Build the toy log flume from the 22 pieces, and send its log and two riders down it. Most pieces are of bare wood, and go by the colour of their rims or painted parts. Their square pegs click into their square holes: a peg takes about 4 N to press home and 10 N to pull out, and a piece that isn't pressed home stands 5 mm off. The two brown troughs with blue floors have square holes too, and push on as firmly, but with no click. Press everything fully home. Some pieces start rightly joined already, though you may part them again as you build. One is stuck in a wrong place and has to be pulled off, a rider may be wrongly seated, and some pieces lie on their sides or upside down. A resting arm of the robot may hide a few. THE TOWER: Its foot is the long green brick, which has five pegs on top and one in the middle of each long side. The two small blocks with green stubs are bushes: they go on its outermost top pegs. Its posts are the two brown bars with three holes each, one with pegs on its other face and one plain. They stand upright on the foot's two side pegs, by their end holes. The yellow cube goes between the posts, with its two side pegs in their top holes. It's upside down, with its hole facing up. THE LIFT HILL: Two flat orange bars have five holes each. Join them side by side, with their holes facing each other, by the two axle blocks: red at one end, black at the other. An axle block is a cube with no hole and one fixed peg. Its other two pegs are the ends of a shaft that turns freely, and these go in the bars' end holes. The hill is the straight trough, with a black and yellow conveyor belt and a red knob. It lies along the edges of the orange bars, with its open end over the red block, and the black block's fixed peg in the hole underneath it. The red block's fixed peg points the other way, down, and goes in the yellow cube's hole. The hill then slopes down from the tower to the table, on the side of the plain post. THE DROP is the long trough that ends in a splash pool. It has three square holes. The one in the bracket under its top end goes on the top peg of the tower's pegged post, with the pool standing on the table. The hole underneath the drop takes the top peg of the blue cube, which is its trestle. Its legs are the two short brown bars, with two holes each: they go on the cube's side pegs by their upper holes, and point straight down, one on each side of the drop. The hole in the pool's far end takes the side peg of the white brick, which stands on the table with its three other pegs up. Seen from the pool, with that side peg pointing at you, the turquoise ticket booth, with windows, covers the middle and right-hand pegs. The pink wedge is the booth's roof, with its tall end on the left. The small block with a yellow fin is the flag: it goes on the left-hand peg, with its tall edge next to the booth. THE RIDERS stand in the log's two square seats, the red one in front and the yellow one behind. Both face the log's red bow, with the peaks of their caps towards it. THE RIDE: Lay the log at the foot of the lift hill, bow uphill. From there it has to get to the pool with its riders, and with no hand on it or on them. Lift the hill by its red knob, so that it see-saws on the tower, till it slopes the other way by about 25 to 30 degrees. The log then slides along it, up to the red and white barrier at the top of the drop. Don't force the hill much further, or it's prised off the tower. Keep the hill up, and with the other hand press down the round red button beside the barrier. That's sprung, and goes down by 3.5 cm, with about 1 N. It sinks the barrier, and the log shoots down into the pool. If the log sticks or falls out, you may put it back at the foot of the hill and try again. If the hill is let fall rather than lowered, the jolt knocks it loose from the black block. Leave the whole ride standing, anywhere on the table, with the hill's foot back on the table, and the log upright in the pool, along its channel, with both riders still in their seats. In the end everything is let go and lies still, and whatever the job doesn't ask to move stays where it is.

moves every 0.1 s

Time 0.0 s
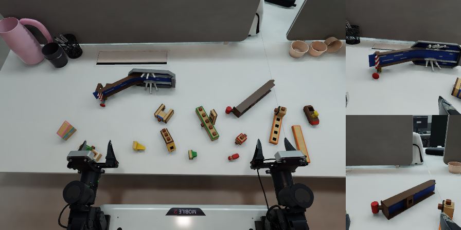C563 R578670315494496600600502506088 L427674314500505600600495500088

R498500501498499502467
R496501501497498505467
R491500502493496510480
R488499503491494514500
R486500503489493516500
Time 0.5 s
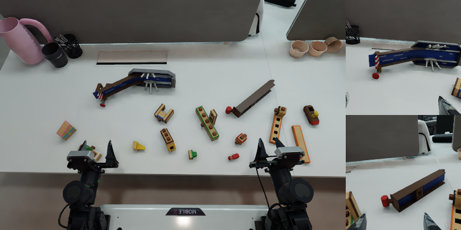C563 R575672316489505599598515510056 L427674314500505600600495500088

R484501503487493517500
R484502503486494518500
R484502503486495518500
R483503503486496518500
R483502502485496517500
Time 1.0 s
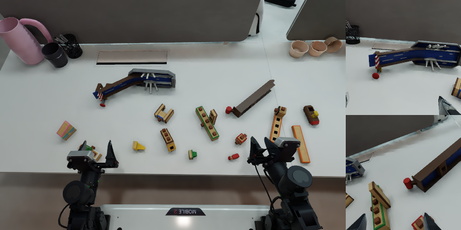C563 R567674317477523595590543511056 L427674314500505600600495500088

R483502502485497517500
R483502502484497517500
R483503502484498516500
R483503502484499516500
R483504502483500515500
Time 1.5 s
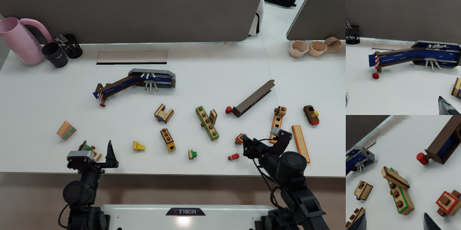C563 R559676318467540585577564499056 L427674314500505600600495500088

R483504502482500515500
R483504501482501514500
R483504501482501514500
R483505500482502514500
R482504500482502513500
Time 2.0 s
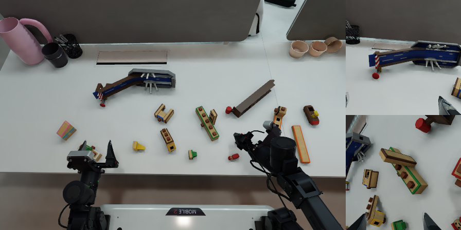C563 R551680318459556572562575477056 L427674314500505600600495500088

R482505500481503512500
R482505500480504512500
R482506499480504511500
R482506499480505510500
R483507498480505509500
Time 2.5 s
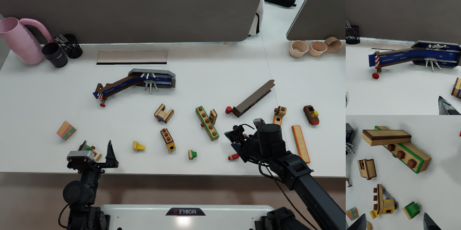C563 R542683318453569555548572450056 L427674314500505600600495500088

R483507498480506509500
R483508497479506508500
R482508497479507508500
R482508496479507507500
R482508496478507506500
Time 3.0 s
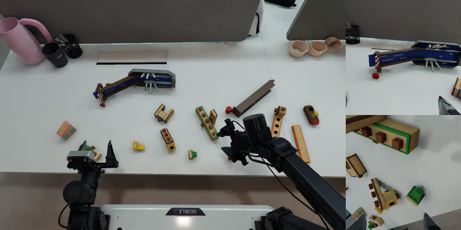C563 R534687317449578536534557425056 L427674314500505600600495500088

R483509495478508505500
R483510494478508504500
R484509494480508503500
R485508494481508502500
R487507495484507501500
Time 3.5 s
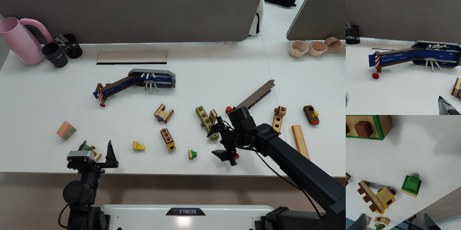C563 R526692316449584517522532408056 L427674314500505600600495500088

R489507494485506501500
R490506495487505501500
R490506494487505501500
R490506494488505500500
R491507494488505500500
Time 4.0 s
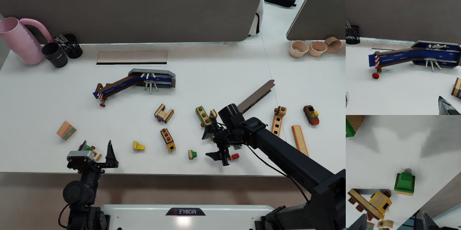C563 R522695314450587506515515402056 L427674314500505600600495500088

R491507495489505500500
R491507495490505500500
R492507495492504499500
R493506495494503500500
R495504496495502500500
